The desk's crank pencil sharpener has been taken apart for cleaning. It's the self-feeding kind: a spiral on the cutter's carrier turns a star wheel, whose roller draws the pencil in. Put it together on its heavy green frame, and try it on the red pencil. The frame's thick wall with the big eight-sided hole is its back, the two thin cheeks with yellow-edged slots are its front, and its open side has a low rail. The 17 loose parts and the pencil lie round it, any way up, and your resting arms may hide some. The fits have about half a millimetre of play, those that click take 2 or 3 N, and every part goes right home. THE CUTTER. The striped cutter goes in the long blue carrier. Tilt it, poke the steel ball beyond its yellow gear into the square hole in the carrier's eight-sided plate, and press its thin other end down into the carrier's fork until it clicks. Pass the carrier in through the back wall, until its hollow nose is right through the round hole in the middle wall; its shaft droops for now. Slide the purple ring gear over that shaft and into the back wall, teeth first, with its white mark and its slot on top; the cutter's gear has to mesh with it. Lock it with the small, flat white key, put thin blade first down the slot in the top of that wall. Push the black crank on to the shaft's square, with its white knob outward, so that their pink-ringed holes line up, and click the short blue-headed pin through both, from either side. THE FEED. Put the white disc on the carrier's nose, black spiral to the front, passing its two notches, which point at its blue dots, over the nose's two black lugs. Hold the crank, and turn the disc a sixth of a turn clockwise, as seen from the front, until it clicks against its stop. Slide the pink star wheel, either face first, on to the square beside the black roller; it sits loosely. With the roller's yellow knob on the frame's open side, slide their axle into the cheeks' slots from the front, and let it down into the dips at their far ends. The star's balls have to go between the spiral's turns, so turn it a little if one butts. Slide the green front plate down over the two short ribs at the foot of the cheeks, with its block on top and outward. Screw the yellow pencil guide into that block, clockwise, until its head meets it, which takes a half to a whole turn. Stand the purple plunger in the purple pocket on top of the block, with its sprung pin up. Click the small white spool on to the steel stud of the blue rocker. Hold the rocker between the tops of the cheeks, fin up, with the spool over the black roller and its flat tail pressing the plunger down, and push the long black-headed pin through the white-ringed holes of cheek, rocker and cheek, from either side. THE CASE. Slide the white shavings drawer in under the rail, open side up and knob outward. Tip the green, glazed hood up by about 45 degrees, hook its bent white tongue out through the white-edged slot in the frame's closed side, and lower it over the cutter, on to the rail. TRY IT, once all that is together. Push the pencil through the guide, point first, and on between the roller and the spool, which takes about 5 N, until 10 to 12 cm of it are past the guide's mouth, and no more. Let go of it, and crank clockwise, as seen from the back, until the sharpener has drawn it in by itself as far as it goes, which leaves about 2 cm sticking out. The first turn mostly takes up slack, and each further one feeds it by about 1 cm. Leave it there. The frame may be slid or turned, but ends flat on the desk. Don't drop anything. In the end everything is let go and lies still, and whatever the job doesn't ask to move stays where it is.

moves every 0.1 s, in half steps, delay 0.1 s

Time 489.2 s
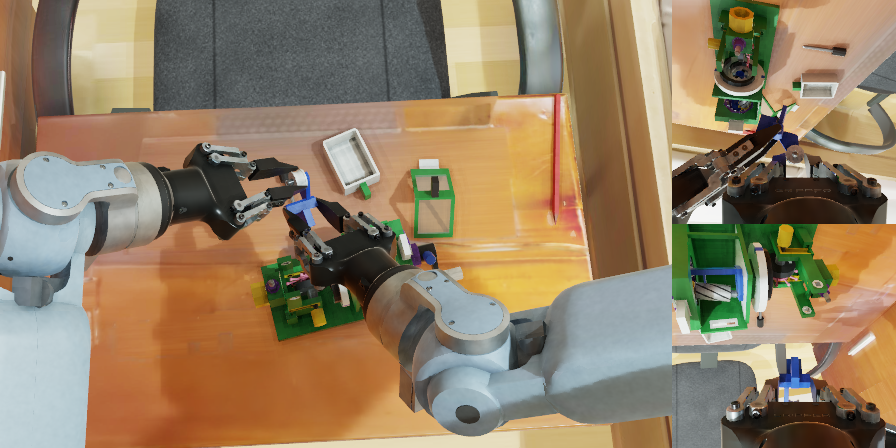C572 R492732332451557567413474459034e609646288 L494725337570563535457498590021e437698223

R512506509
R512508509
R510506507
R508504504
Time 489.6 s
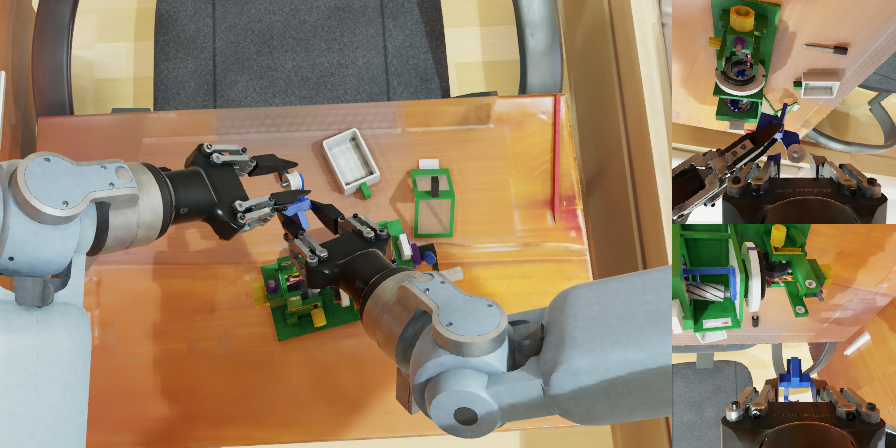C572 R491732331450556566413473458034e608646288 L494725337570562535457498590031e437698223

R504502502
hold
hold
hold
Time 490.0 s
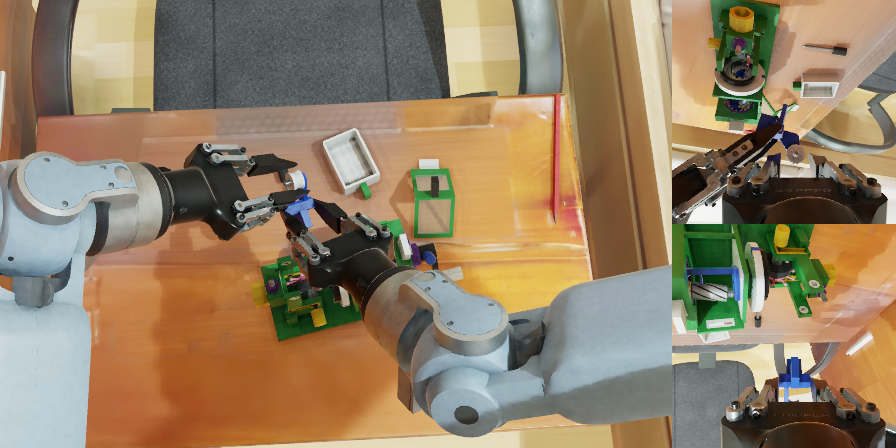C572 R492732332451556566413473458034e609646288 L494725337570563535457498590031e437698223

hold
R514512507
R527522514
R533526516492502504490
R525520513483504511490
R513506515477506519490
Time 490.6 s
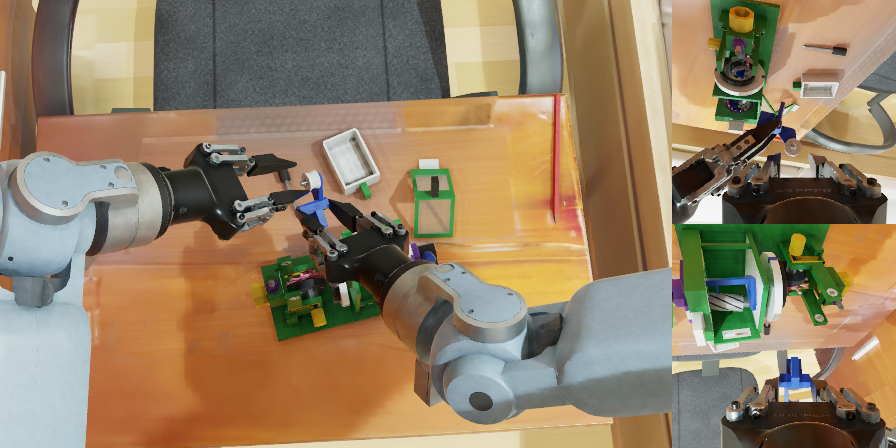C572 R496736333450558564414469460034e611645285 L494725337570563535457498590031e437698223

R507498512473508521490e530494474
R501492512473508521490e526496473
R500494508471508522490
R500494508471506520490
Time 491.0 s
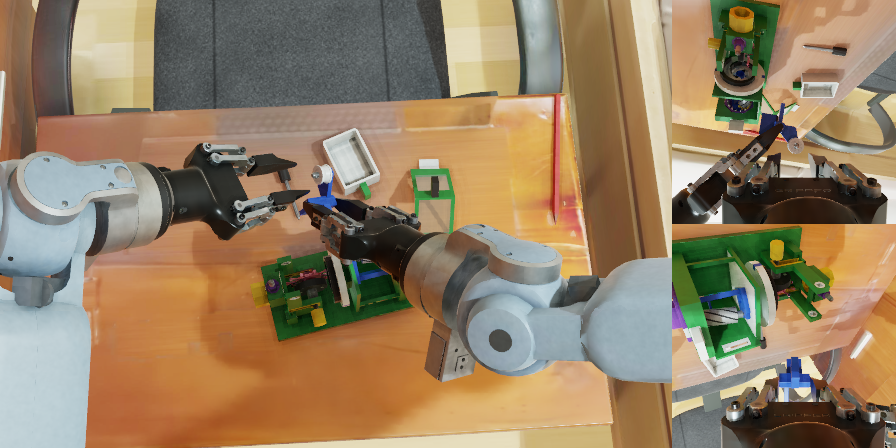C572 R497737334445563555417453471034e616643281 L494725337570563535457498590031e437698223

R503494510471508518490
R501492512471508518490
R501492512469508518490
R503494514469510516490
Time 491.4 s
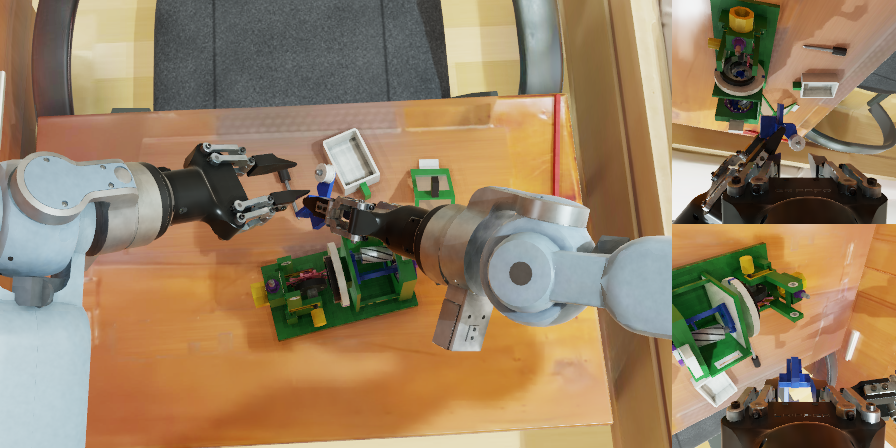C572 R497737334437566541425435491034e619642279 L494725337570563535457498590031e437698223

R503492516469510514490
R501494512469508514490
R501492514469508512490
R503496514467510512490
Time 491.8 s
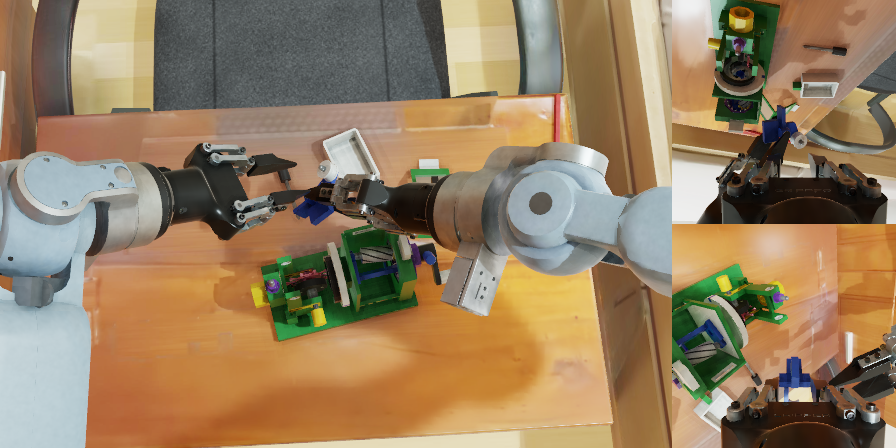C572 R497736335433568530432428510034e620641279 L494725337570563535457498590031e437698223

R499494514467510510490e494510502
R499496512467510508490
R497494510465510510490
R499498510465508508490
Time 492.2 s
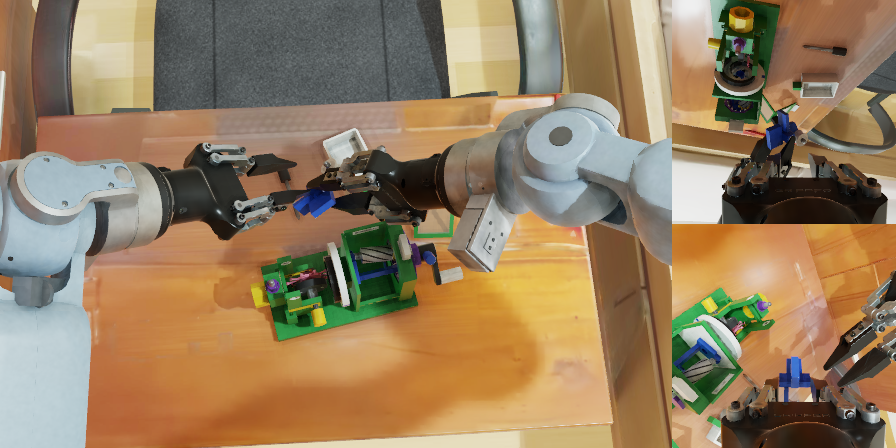C572 R497736335429568516440429536034e618642280 L494725337570563535457498590031e437698223

R501496514466508506490
R499494514466510504490
R501496512466510502490
R499496510466508502490
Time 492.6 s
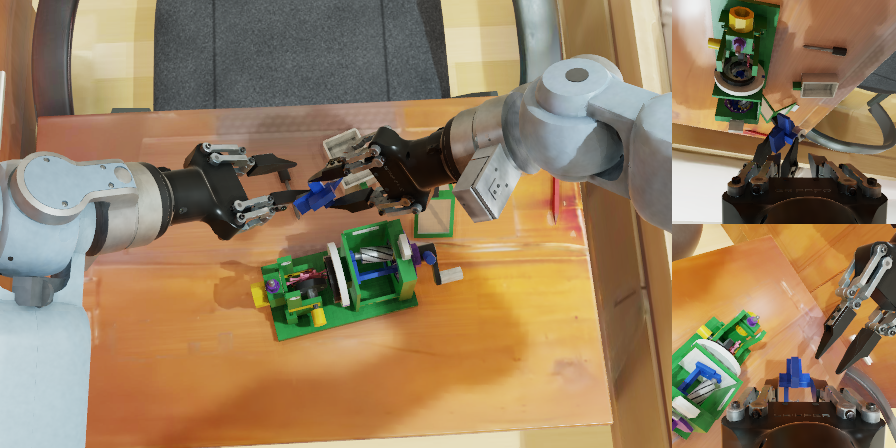C572 R497735336427568502445439558034e615643283 L494725337570563535457498590031e437698223

R499496512466508502490
R501496514466508500490
R501498514466508498490e471516518
R501498514464510498490e467518518
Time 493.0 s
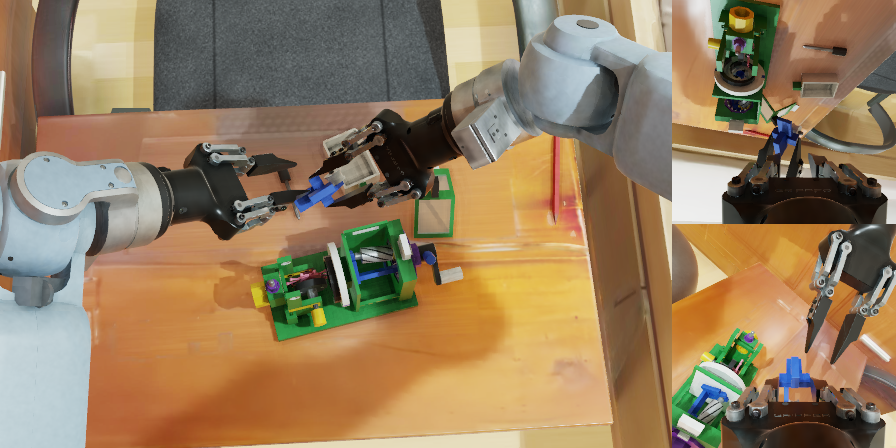C572 R497735336426566488449457574034e610644288 L494725337570563535457498590031e437698223

R499498512464510498490
R501502510464508496490
R501498514464508494490
R501498514464510494490
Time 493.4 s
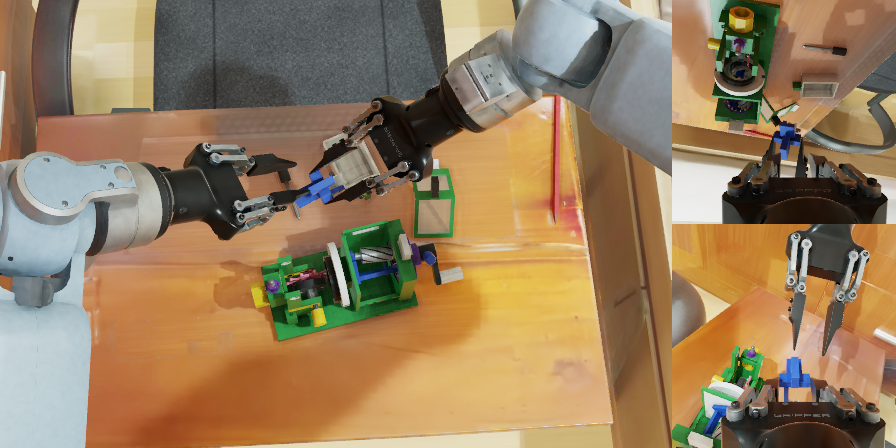C572 R497734336426562474453480586034e603647292 L494725337570563535457498590031e437698223

R501498514464510494490
R501502510480506497490
R499502512
R500500504
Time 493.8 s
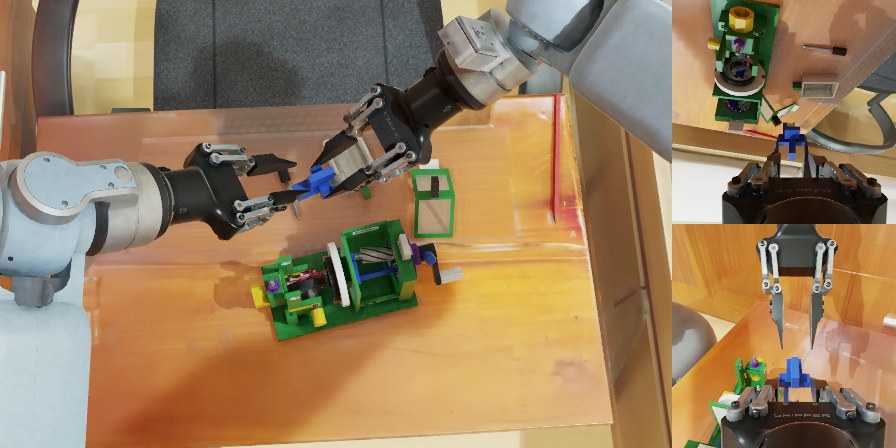C572 R497734338427559466457498590034e596648295 L494725337570563535457498590031e437698223

hold
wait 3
R490490497
R482484493
R480480491
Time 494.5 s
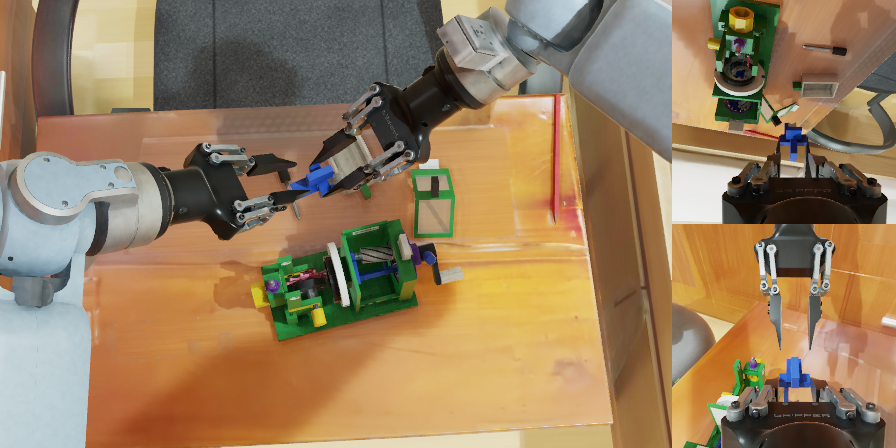C572 R496733338426559467457498590034e596648295 L494725337570563535457498590031e437698223

R484482491
R488484493
R490486495
R494490498
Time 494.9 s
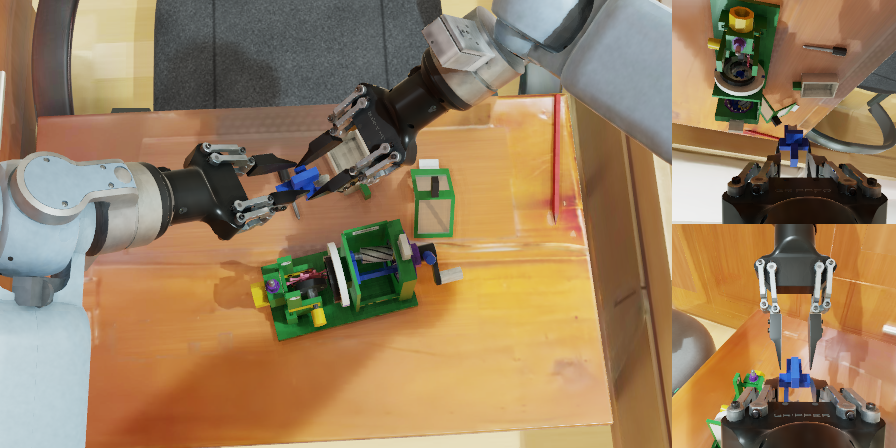C572 R493730336426559466457498590034e597647296 L494725337570563535457498590031e437698223

R496494498
hold
hold
hold
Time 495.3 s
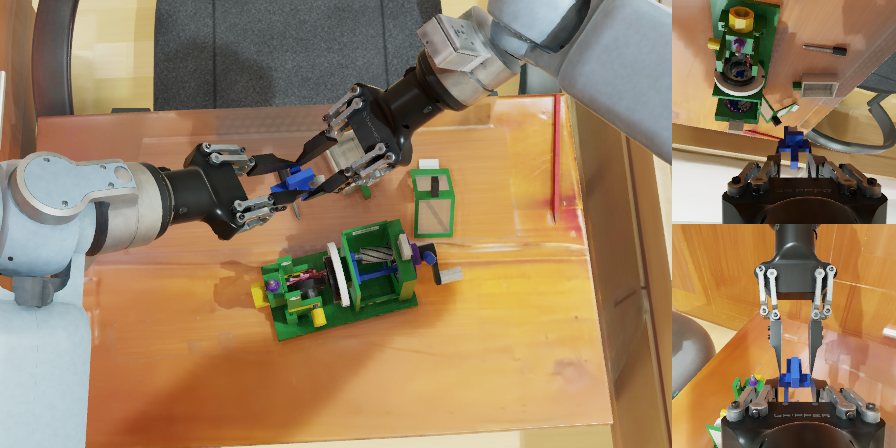C572 R492729336426559467457498590034e598647296 L494725337570563535457498590031e437698223

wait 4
L500500500500500500468
L500500500500500500468
L500500500500500500479
L500500500500500500493
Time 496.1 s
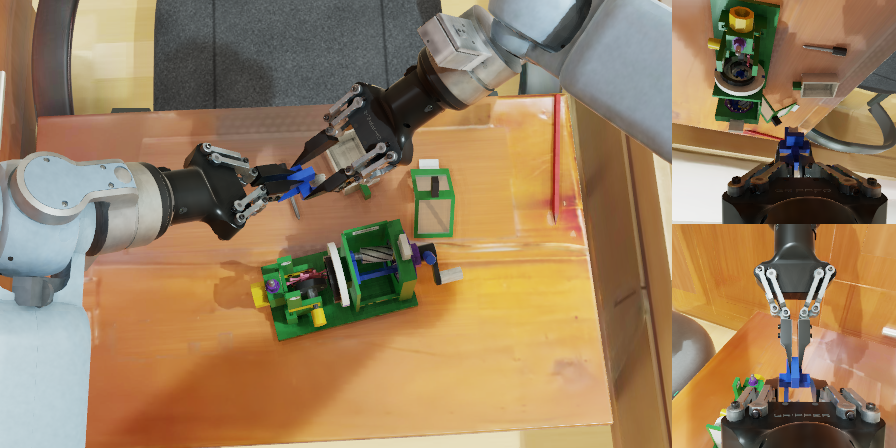C572 R492729336426559467457498590034e598647296 L494725337570563535457498590007e437698223

L500500500500500500493
L500500500500500500493
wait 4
R500500500500498500514
R500500500500498500510
R498500500500500500507
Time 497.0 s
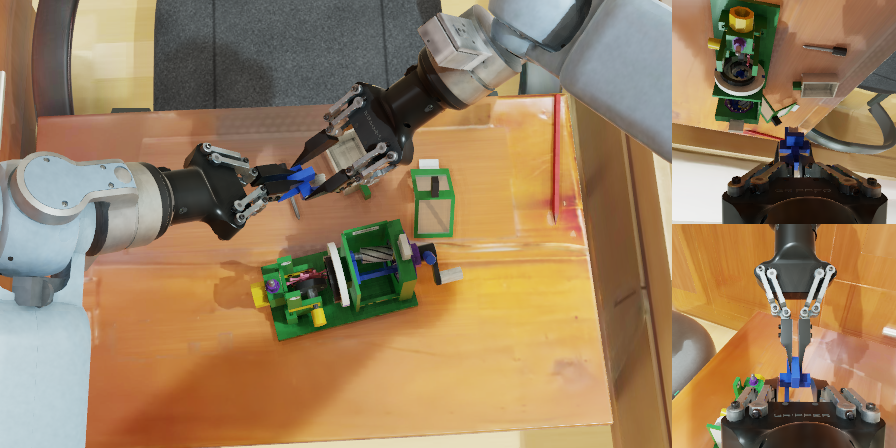C572 R492729336426559466457498590035e598647296 L494725337570563535457498590007e437698223

hold
hold
hold
hold
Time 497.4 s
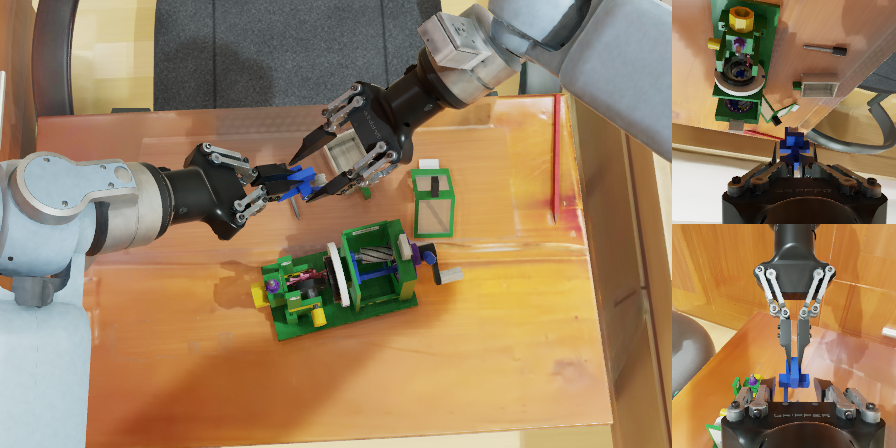C572 R492729336426559467457498590043e598646296 L494725337570563535457498590008e437698223

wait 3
R514490505
R525480511
R537472520
R537470522
R538498534511500487500
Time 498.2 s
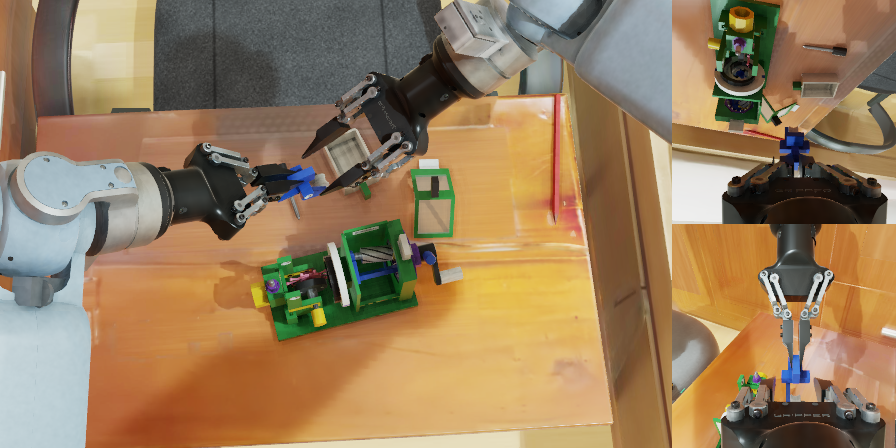C572 R497725337427559466456498590043e599644296 L494725337570563535457498590008e437698223

R538524546519500475500
R528532546522500471500
R524536541520500471500
R520536539520498471500
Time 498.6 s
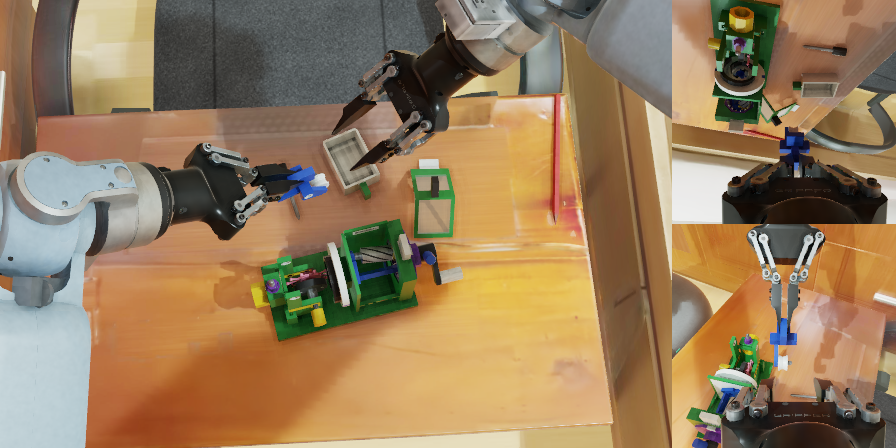C572 R504730346438574474456495590043e600640297 L494725337570563535457498590008e437698223

R522538541520498469500
R520534539520498473500
R516528533515498477500
R515522525513500481500
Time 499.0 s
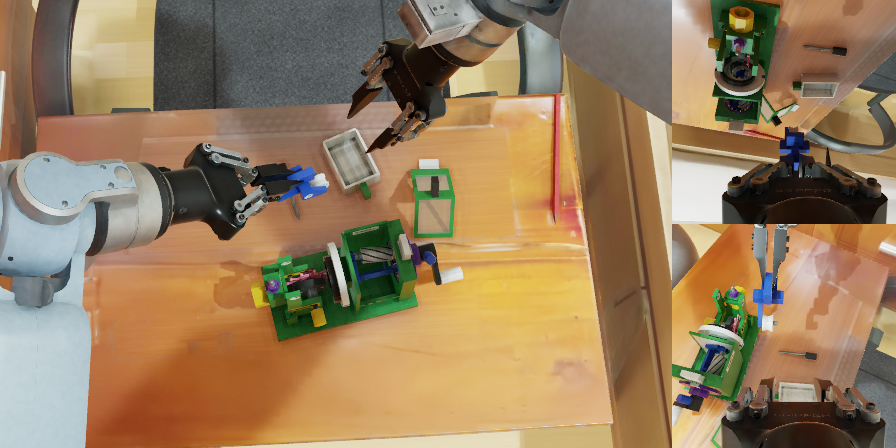C572 R509738354455588485454492588043e596637301 L494725337570563535457498590008e437698223

R507512516509500490500
R507510510506500492500
R507512514507500490500
R505510514507498490500
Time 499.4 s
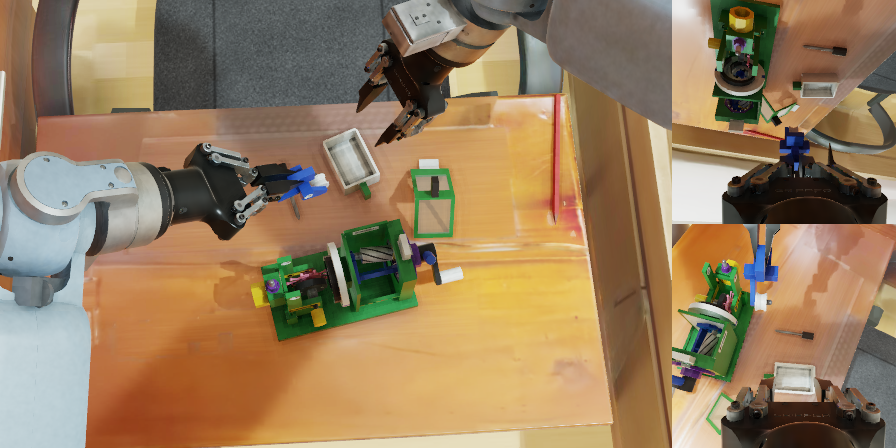C572 R511742357463592490454491588043e594636302 L494725337570563535457498590008e437698223

R505508514506500492500
R509508515504500492500
R507508512504500492500
R505508512504500492500
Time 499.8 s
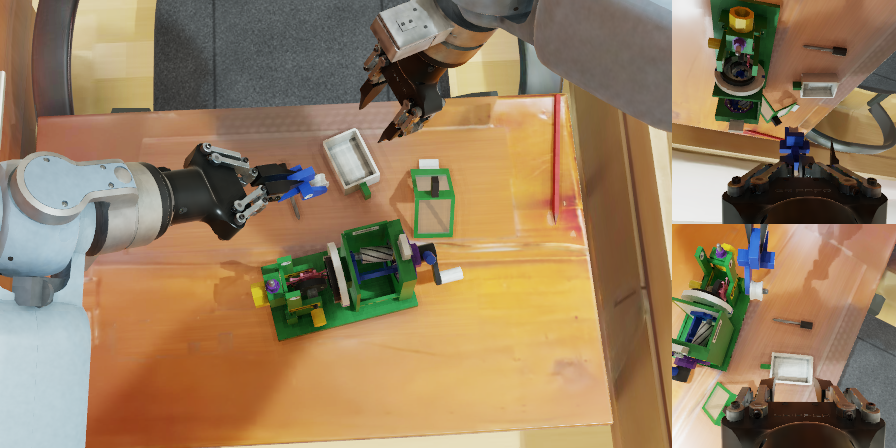C572 R512744359469595493452490587043e592635303 L494725337570563535457498590008e437698223

R507506510504500494500
R504502506
R502498506
R502498504
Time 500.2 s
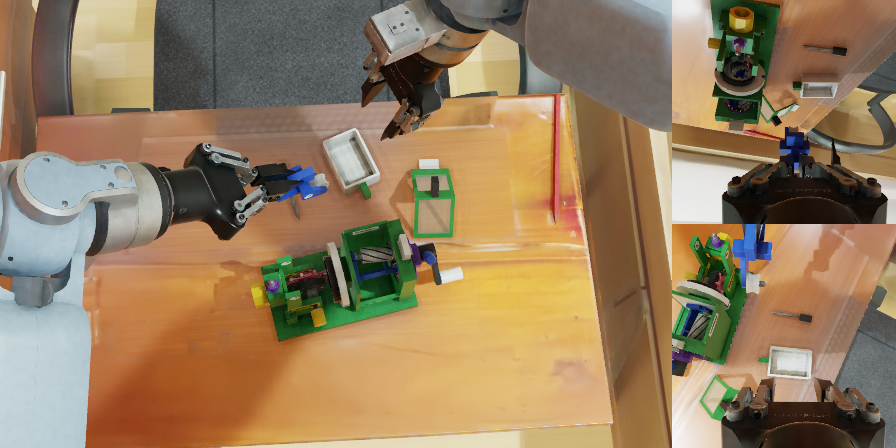C572 R513745360472596495452490587043e591635304 L494725337570563535457498590008e437698223

Re504506496
hold
hold
hold
hold
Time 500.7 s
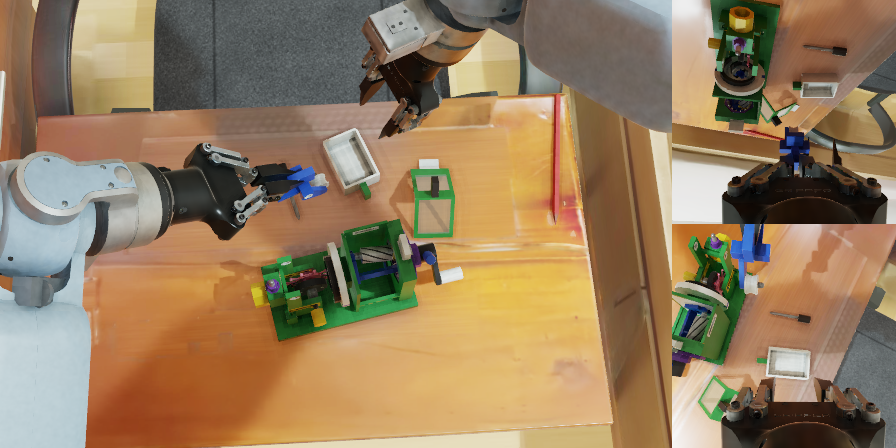C572 R512745361471596496452490587043e591636304 L494725337570563535457498590008e437698223

hold
hold
hold
hold
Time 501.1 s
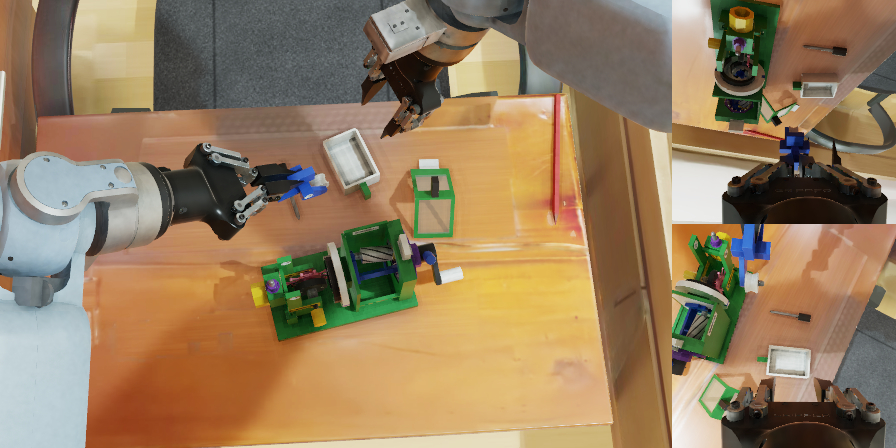C572 R513745361472596496452490587043e591636304 L494725337570563535457498590008e437698223

L495516474500508498493
L491530447500514498493
L487534451496512500493e454490469
L491532453496512498493e451488475
L489532453498512498493
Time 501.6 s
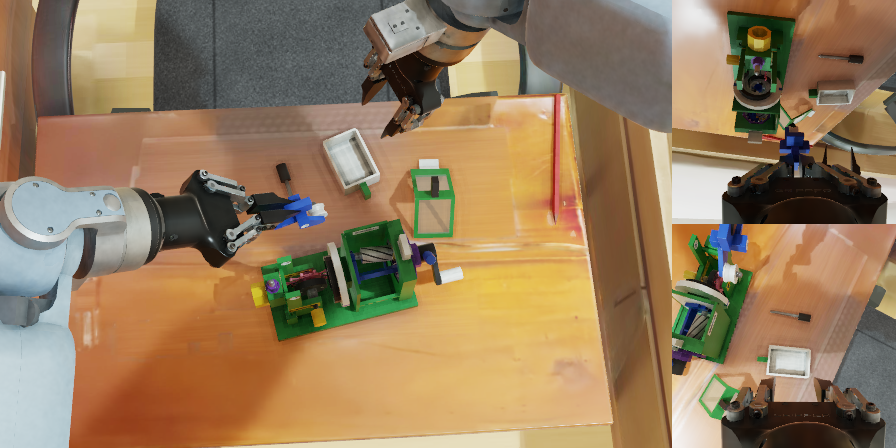C572 R513745361472596496452490587043e591636304 L493728330573561530463499593008e433698219

L491534451498512498493
L494522470498508500493
L493520480498504500493
L497520482500504500493
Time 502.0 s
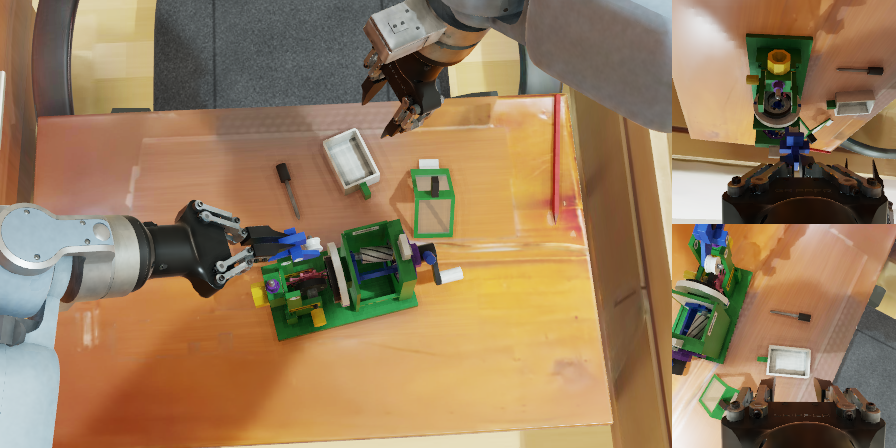C572 R513745361472596496452490587043e591636304 L492734322576561524471499596008e428696215

L495524480498504500493
L495518486498504500493
L497516488
L499514488500504498493
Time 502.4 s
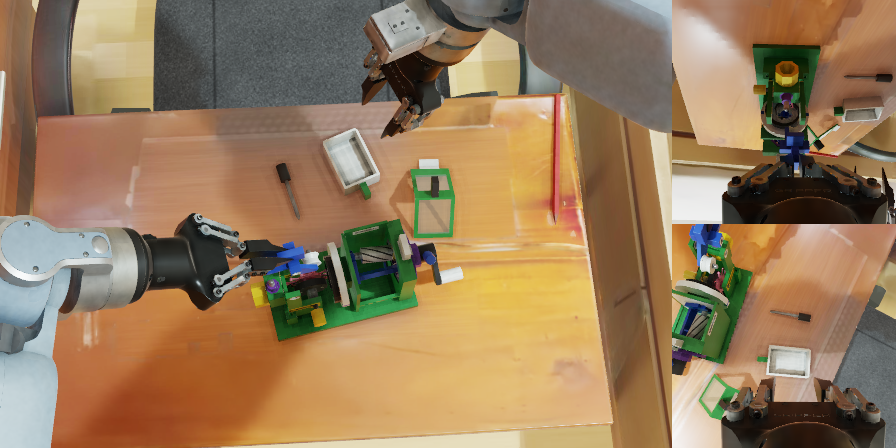C572 R513745361472596496452490587043e591636304 L491737319577561522473500596008e427696213

L499514486
L495516488
L496512492498502500493
L496506496
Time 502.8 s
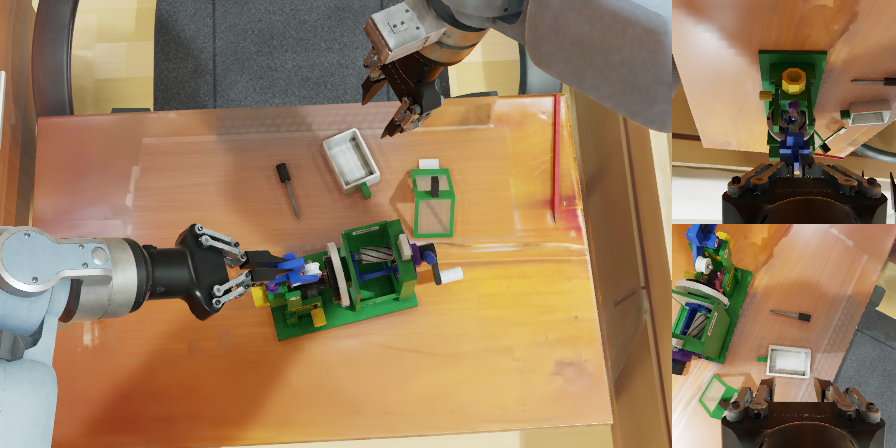C572 R513745361472596496452490587043e591636304 L491740317578560520475500597008e427696212

hold
hold
hold
L500504498
L498506498
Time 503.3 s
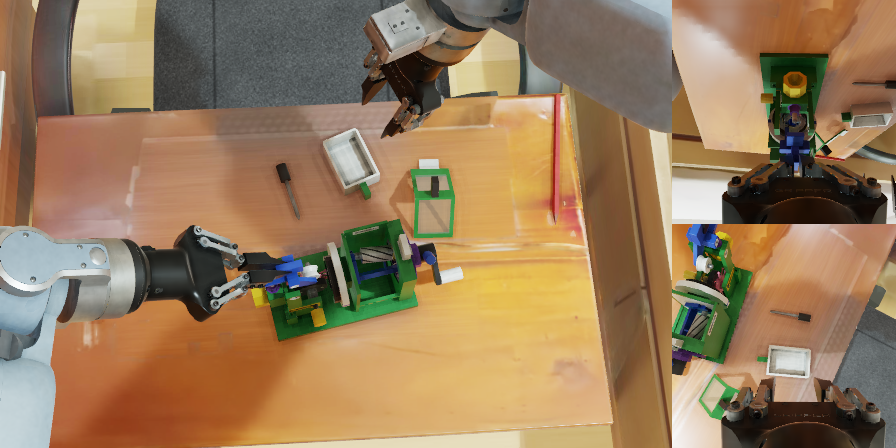C572 R513745361472596496452490587043e591636304 L491740317578560520475500597008e427696212

L498508500
L498508500
L498508500502500502493
L498506500
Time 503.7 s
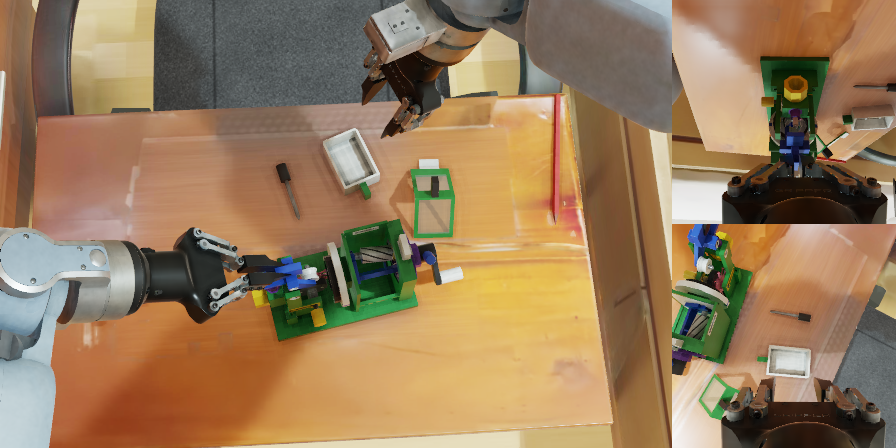C572 R513745361472596496452490587043e591636304 L490742317578560519476500597008e427696212

L498504498
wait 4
L500502500498500500493
L500504500
L500504500
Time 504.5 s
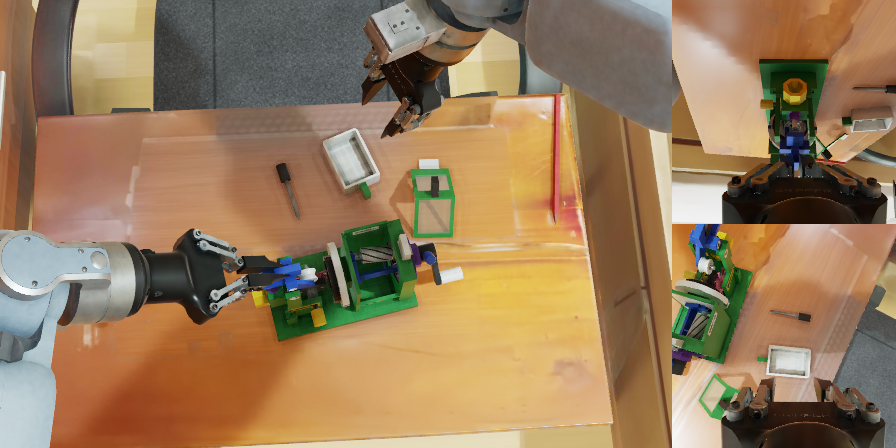C572 R513745361472596496452490587043e591636304 L490742317577560520476500597008e427696212

L500506500
L500506500
L500506500
L502506502
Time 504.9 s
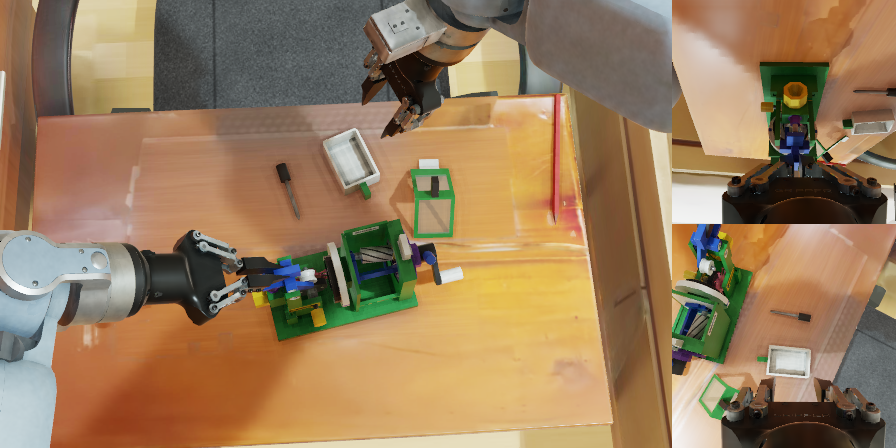C572 R513745361472596496452490587043e591636304 L490743317577561519476500597008e427696212

L502508500
L502508500
L502508500
L504508500
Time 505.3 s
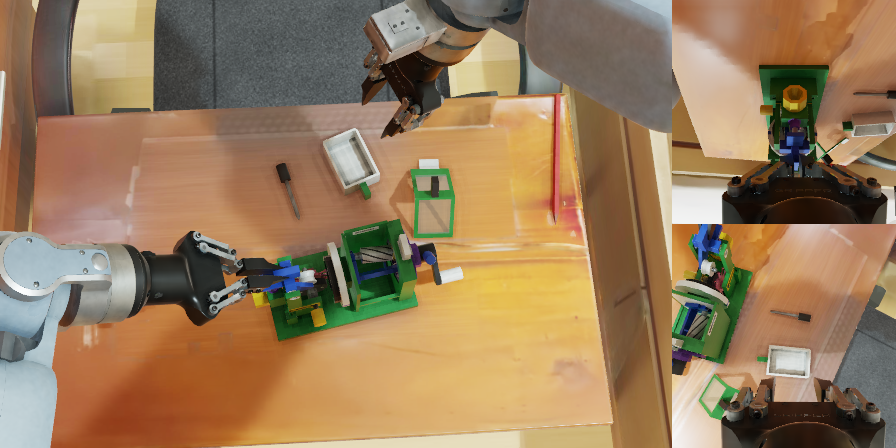C572 R513745361472596496452490587043e591636304 L490744317577561519476500597008e427696212

L502510500
L502510500
L500508500
L500506500
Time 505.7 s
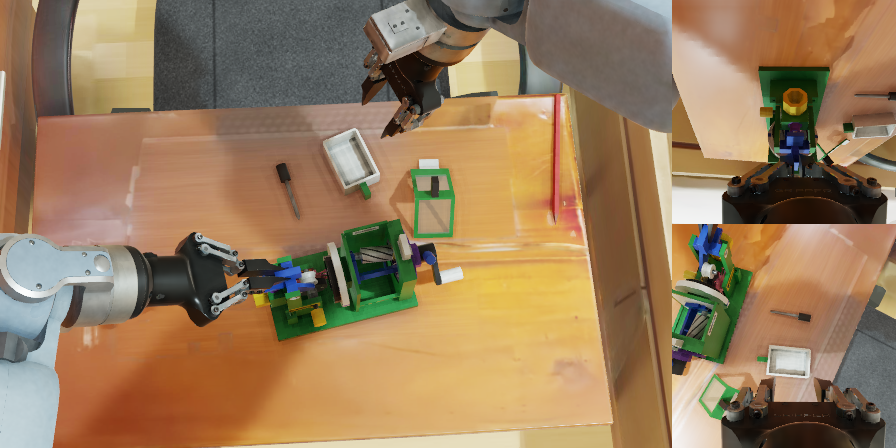C572 R513745361472596496452490587043e591636304 L490746317577560519476500597008e427696213

hold
hold
hold
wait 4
R488508495506486496486
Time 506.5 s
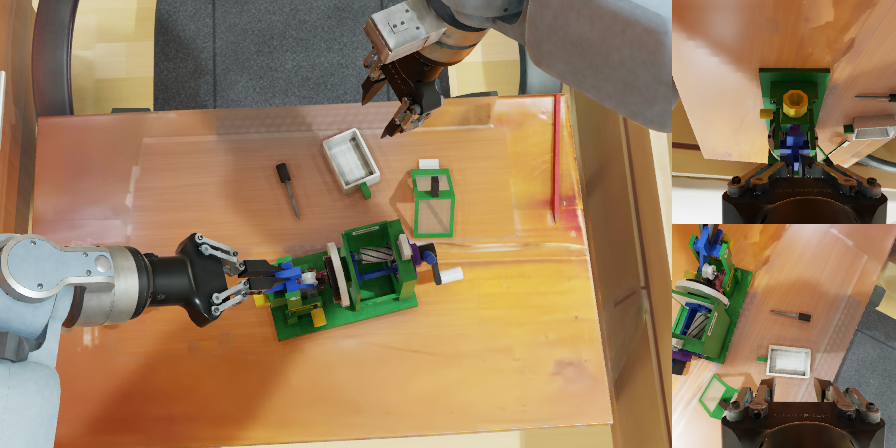C572 R513745361472596496452490587043e591636304 L490746317577560519476500597008e427696213

R478514493512470493486
R463516486514462493490
R463514488514462493500
R467516488513462491500
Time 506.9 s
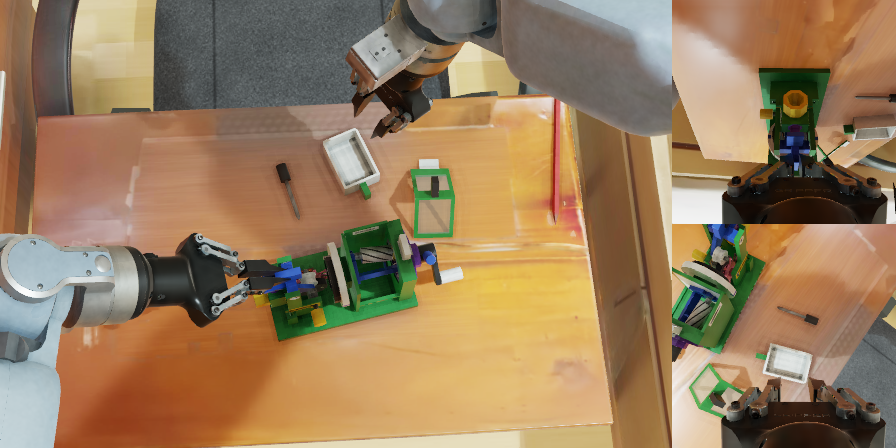C572 R510748360477597499436486575030e587635306 L490746317577560519476500597008e427696213

R465514488513462491500
R464514490514462493500
R469516488514462493500
R467516486515462491500
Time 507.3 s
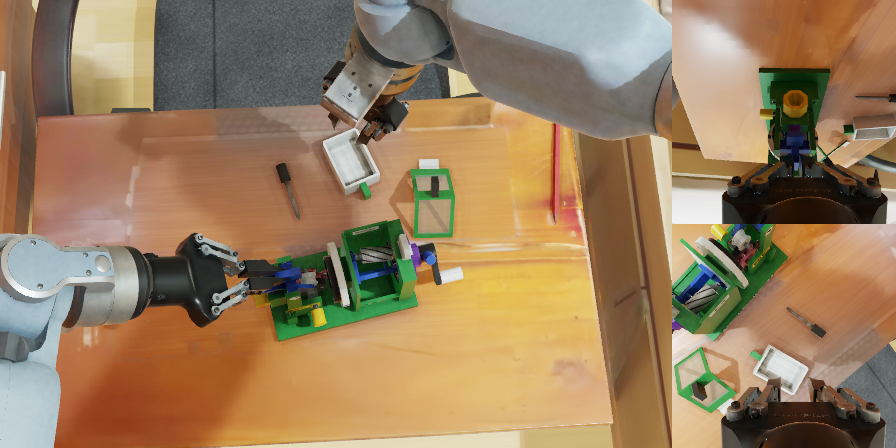C572 R505752359484599504418484554030e581635308 L490746317577560519476500597008e427696213

R465514486515462491500e474508507
R465514486512462493500e474512505
R465518482510464493500
R465518484512464493500
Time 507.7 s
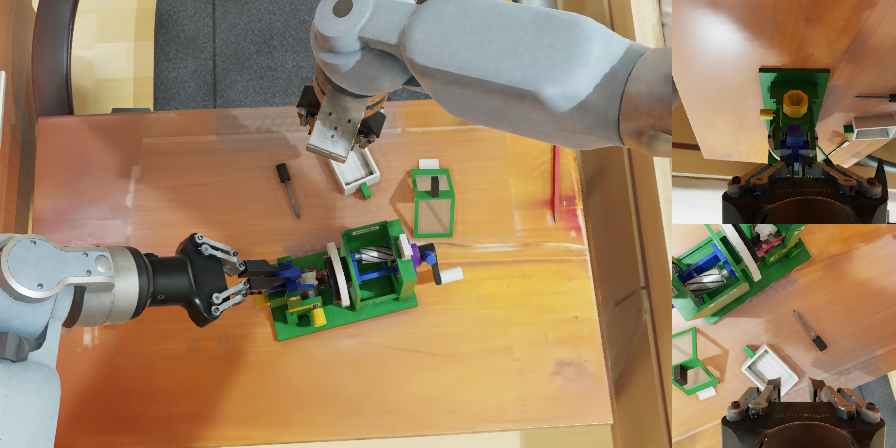C572 R500755358489599511405486529030e576635309 L490746317577560519476500597008e427696213

R467518484513462491500
R469516486515462491500
R465516486515462491500e476512501
R477510485506478496500e490516497
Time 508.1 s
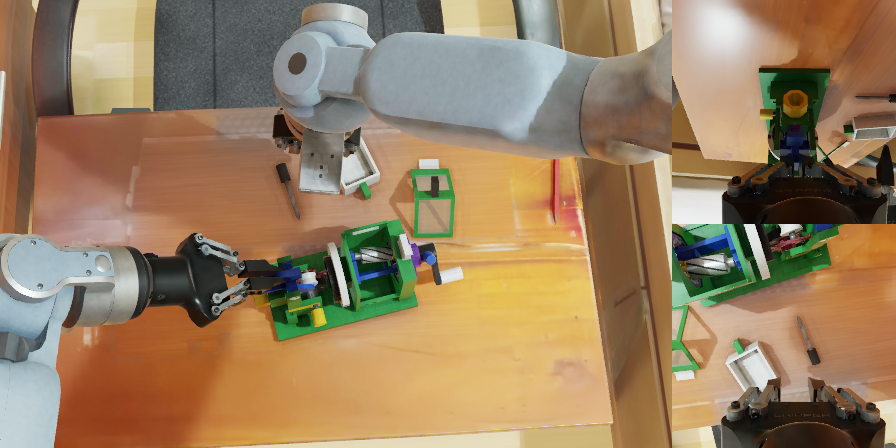C572 R494758357492598519400491503030e570636311 L490746317577560519476500597008e427696213

R479510483504482496500
R480510491508476494500
R475510487506474494500
R483504489502486498500e496514496
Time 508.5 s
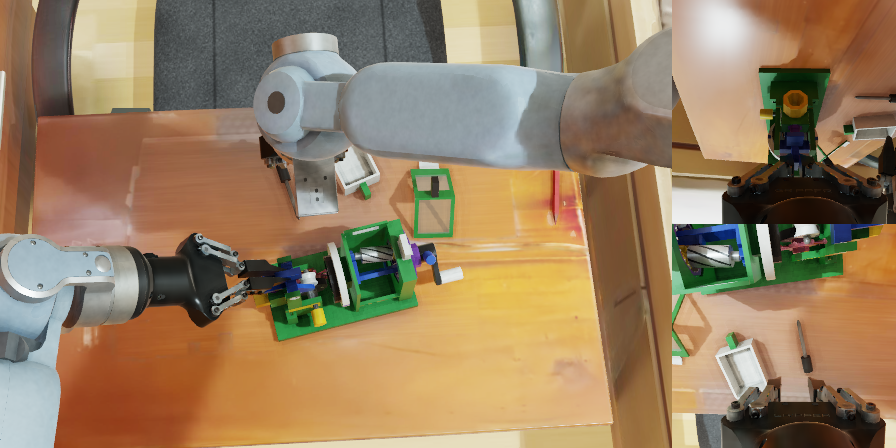C572 R491761355493597523401496487030e567637310 L490746317577560519476500597008e427696213

R486504495504488498500e500518494
R486508491504486498500
R485510487504484496500
R481508489506482496500
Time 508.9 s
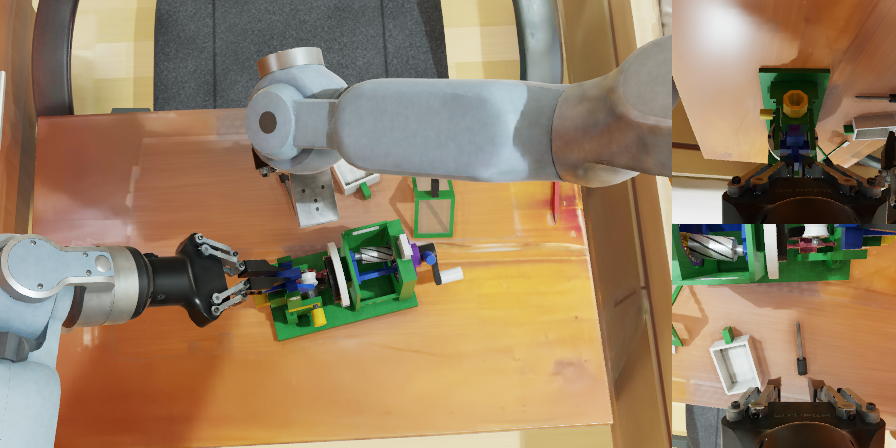C572 R489762355493596526403498478030e566639310 L490746317577560519476500597008e427696213

R483506489504484498500
R491504489500492498500e502516494
R494500496e504516494
R494500494
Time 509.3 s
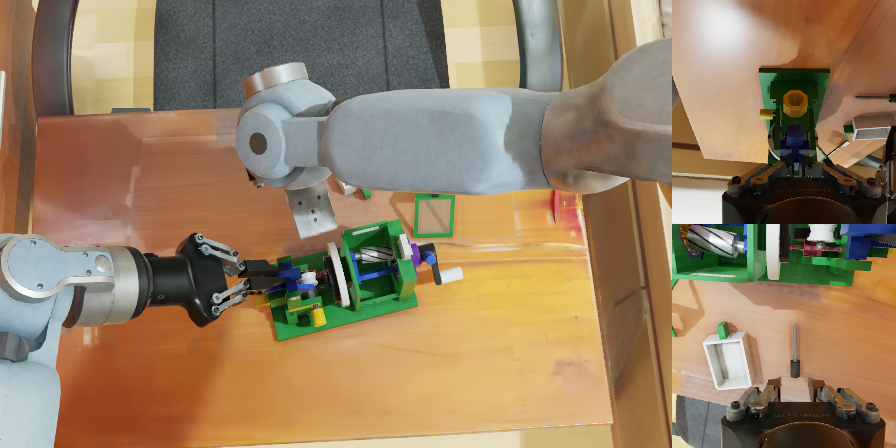C572 R487763354492596528405501470030e565641310 L490746317577560519476500597008e427696213

R500500500
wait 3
R498522506
R495544514502498502500
R495550512
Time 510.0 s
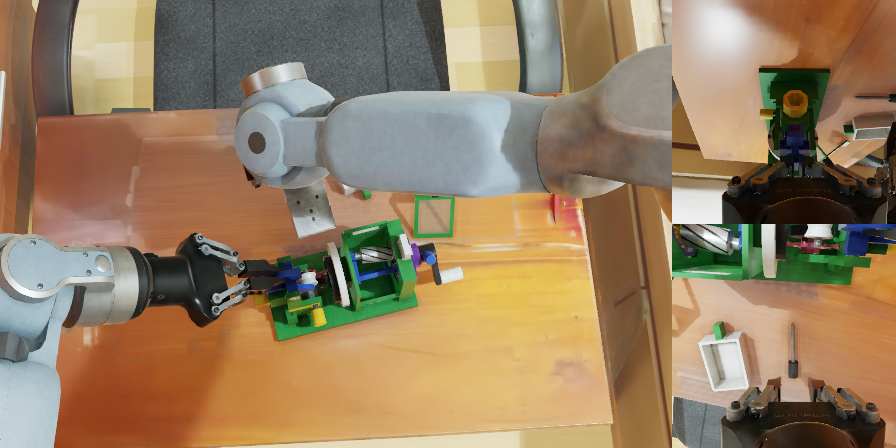C572 R486765355491596528405500470030e564643309 L490746317577560519476500597008e427696213

R500544508e485540483
R498530508e491536485
R496522502
R496510500500500500477
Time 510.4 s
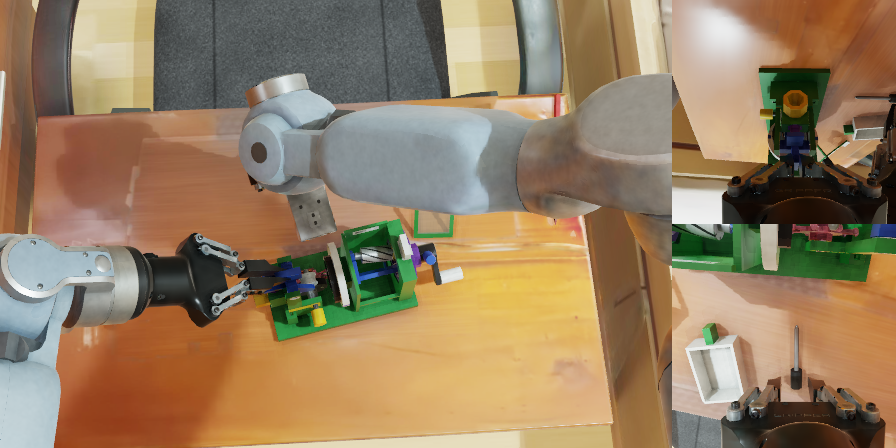C572 R486773357491596528405501469030e562649307 L490746317577560519476500597008e427696213

R496502500500498500477
R496500498500498500484
R498500498500500500494
R498500498500500500494
